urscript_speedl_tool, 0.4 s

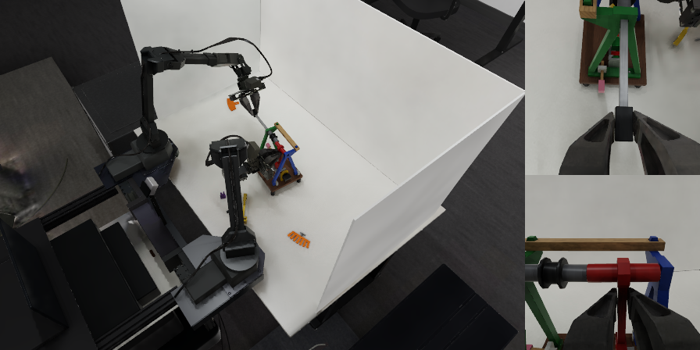R 60 1041 848, 86 0 52, 52 0 -86, 7. L -35 1012 1039, 32 78 -54, -86 0 -51, 15. Camera 1231, 0 81 58, 100 0 0

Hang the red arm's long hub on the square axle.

speedl(in_tool([-0.013, -0.001, 0.009, 0.00, 0.00, 0.01]), a=5) # right
rq_move(255) # right
speedl(in_tool([0.000, 0.000, 0.000, 0.00, 0.00, 0.00]), a=5) # left
rq_move(255) # left
